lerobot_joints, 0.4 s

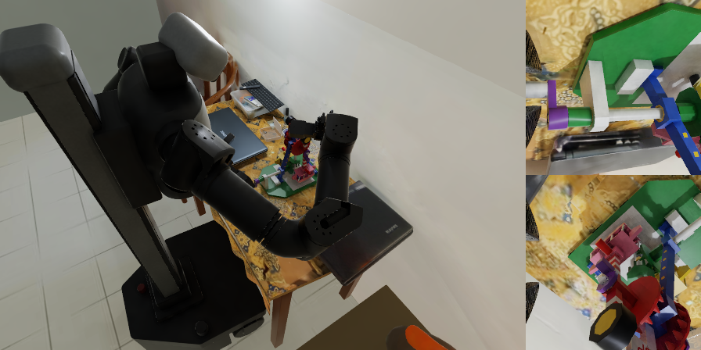R joints -61 -57 60 -115 14 0 72, 473 -124 215, 26 37 -89, 56 69 45, 37. L joints 34 36 -21 -124 81 18 5, 248 10 26, 54 -72 -44, 3 -50 86, 28. Camera -62 -707 959, 30 60 -74, 89 -45 0
{"right_j1.pos": -61.0, "right_j2.pos": -57.0, "right_j3.pos": 60.0, "right_j4.pos": -115.3, "right_j5.pos": 13.8, "right_j6.pos": 0.4, "right_j7.pos": 71.8, "right_grip.pos": 40, "left_j1.pos": 34.1, "left_j2.pos": 35.5, "left_j3.pos": -20.9, "left_j4.pos": -123.7, "left_j5.pos": 81.3, "left_j6.pos": 18.4, "left_j7.pos": 4.9, "left_grip.pos": 30}

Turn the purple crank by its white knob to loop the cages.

{"right_j1.pos": -61.0, "right_j2.pos": -57.0, "right_j3.pos": 60.0, "right_j4.pos": -115.3, "right_j5.pos": 13.8, "right_j6.pos": 0.4, "right_j7.pos": 71.8, "right_grip.pos": 41, "left_j1.pos": 34.0, "left_j2.pos": 35.5, "left_j3.pos": -20.9, "left_j4.pos": -123.7, "left_j5.pos": 81.4, "left_j6.pos": 18.4, "left_j7.pos": 5.0, "left_grip.pos": 22}
